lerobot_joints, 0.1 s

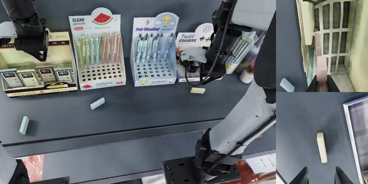R joints -18 94 64 -61 0 -89, 266 -313 72, 0 1 -100, 95 -33 -1, 30. L joints -9 106 93 -76 -1 -100, 346 180 137, 3 2 -100, 100 2 3, 9. Camera -91 15 554, 55 -17 -82, -18 -98 9
{"right_j1.pos": -17.7, "right_j2.pos": 93.6, "right_j3.pos": 64.1, "right_j4.pos": -60.7, "right_j5.pos": -0.3, "right_j6.pos": -88.5, "right_grip.pos": 30, "left_j1.pos": -8.8, "left_j2.pos": 105.6, "left_j3.pos": 93.0, "left_j4.pos": -76.0, "left_j5.pos": -1.0, "left_j6.pos": -99.6, "left_grip.pos": 9}

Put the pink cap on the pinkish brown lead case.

{"right_j1.pos": -19.5, "right_j2.pos": 94.7, "right_j3.pos": 64.9, "right_j4.pos": -61.0, "right_j5.pos": -0.6, "right_j6.pos": -96.8, "right_grip.pos": 31, "left_j1.pos": -8.6, "left_j2.pos": 105.7, "left_j3.pos": 92.0, "left_j4.pos": -75.6, "left_j5.pos": -0.5, "left_j6.pos": -100.3, "left_grip.pos": 3}
